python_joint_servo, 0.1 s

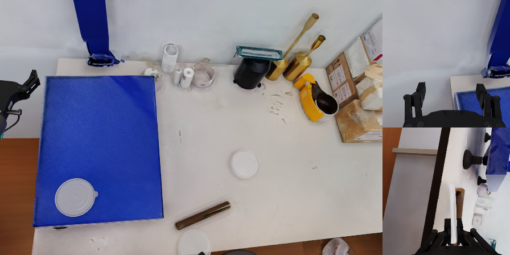R joints 20 80 -127 -126 -35 48 -59, 131 -181 32, 81 45 -38, 33 19 92, 6. L joints -9 9 -3 -116 -7 52 -10, 568 229 226, 94 -14 -30, -15 -99 -1, 72. Camera 150 2 865, 37 -22 -90, -13 -97 19
right.servo_j([0.348, 1.389, -2.214, -2.203, -0.605, 0.845, -1.035])
right.gripper.move(0.006)
left.servo_j([-0.165, 0.163, -0.060, -2.026, -0.122, 0.906, -0.177])
left.gripper.move(0.072)

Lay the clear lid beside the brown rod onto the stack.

right.servo_j([0.350, 1.448, -2.232, -2.262, -0.652, 0.848, -1.007])
right.gripper.move(0.000)
